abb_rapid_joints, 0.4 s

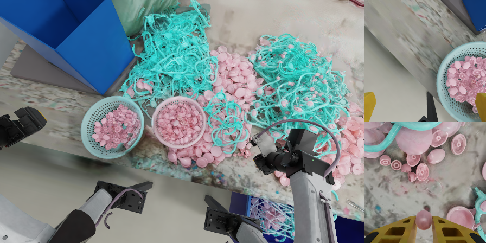R joints -14 83 57 -57 -5 -52, 262 -276 93, 15 7 -99, 63 -77 4, 13. L joints 58 76 98 -85 6 10, 160 450 310, 33 32 -89, 72 -69 1, 94. Camera 151 3 752, 27 6 -96, 22 -98 0
T_ROB_R: MoveAbsJ [-13.8,82.9,57.2,-57.0,-5.4,-52.4], vmax, fine, tool0;
T_ROB_R: g_MoveTo 12.8;
T_ROB_L: MoveAbsJ [57.7,76.2,98.0,-85.0,6.3,10.2], vmax, fine, tool0;
T_ROB_L: g_MoveTo 94.0;

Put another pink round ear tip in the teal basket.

T_ROB_R: MoveAbsJ [-7.1,80.5,60.9,-62.5,-5.7,-48.3], vmax, fine, tool0;
T_ROB_R: g_MoveTo 7.7;
